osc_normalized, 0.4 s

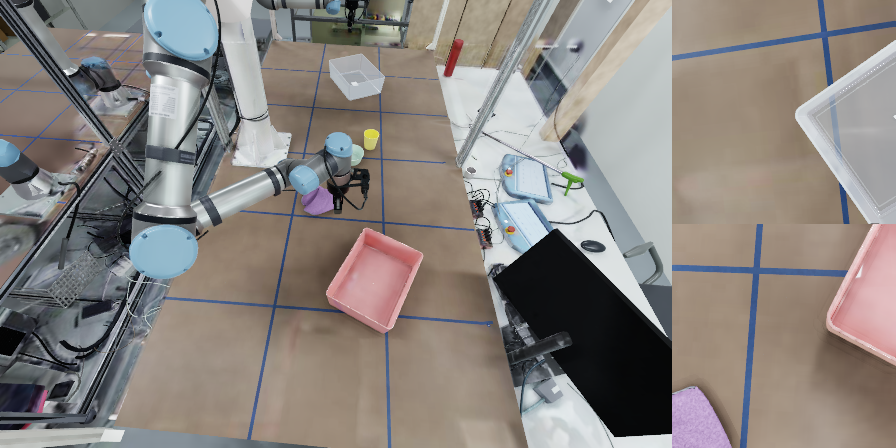R 399 -480 191, 2 8 -100, 6 -99 -8, 44. L 397 852 249, 2 11 -99, -12 -99 -11, 88. Camera 412 -1124 1016, -1 57 -82, 100 6 3

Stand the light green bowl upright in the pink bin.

[0.035, 0.659, -0.101, 0.090, 0.021, -0.043, -0.02, 0.000, 0.000, 0.000, 0.000, 0.000, 0.000, -1.00]
